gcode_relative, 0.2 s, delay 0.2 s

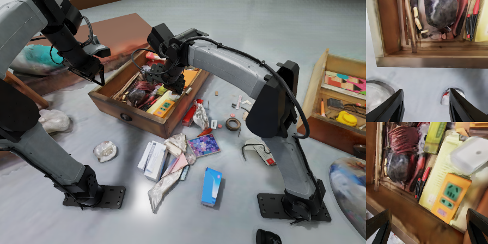R 371 114 171, 35 41 -84, -8 -88 -47, 85. L 341 348 228, 20 1 -98, -39 -91 -9, 51. Camera -86 -7 557, 60 7 -80, 6 -100 -4

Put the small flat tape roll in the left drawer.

T1 G91 G1 X-4.5 Y-28.7 Z-3.2 A-4.3 B-0.4 C3.7 S86.4
T2 G91 G1 X0.0 Y0.0 Z0.0 A0.0 B0.0 C0.0 S51.7
